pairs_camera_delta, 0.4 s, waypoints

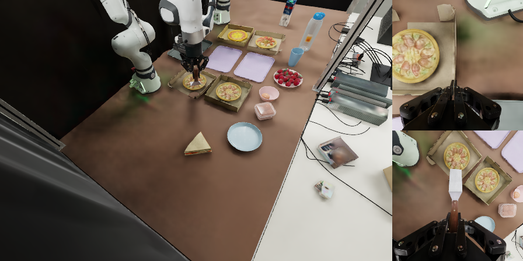R 0 -279 892, 8 61 79, 99 -16 2, 23. L -65 -481 1328, -6 68 73, -79 -48 39, 4. Camera 867, -7 -55 -83

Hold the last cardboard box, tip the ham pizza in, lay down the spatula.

R: position x=+1 y=+0 z=-1 rotation rx=-0.1 ry=+0.2 rz=-0.1 grip=-22 | L: position x=+0 y=+0 z=+0 rotation rx=+0.0 ry=+0.1 rz=+0.0 grip=+14
